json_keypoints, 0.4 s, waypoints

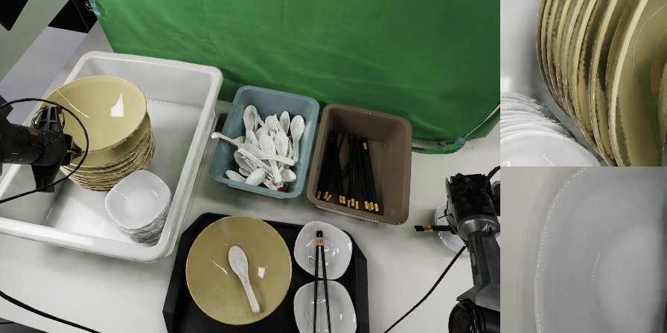R 492 -417 45, 10 -42 -90, -96 -26 2, 11. L 362 406 257, 43 14 -89, 88 13 45, 3. Camera 143 -7 774, 46 13 -88, 25 -97 -1
{"right": {"points": [479.9, -366.7, 153.2, 506.6, -413.3, 44.8, 476.9, -421.3, 45.3]}, "left": {"points": [309.4, 389.1, 363.4, 371.7, 407.3, 261.8, 351.4, 404.3, 251.4]}}

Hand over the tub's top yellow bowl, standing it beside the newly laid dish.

{"right": {"points": [479.8, -366.6, 153.1, 504.4, -413.6, 44.6, 479.0, -420.5, 45.1]}, "left": {"points": [309.7, 389.2, 364.7, 372.1, 407.2, 263.3, 354.5, 404.6, 254.0]}}
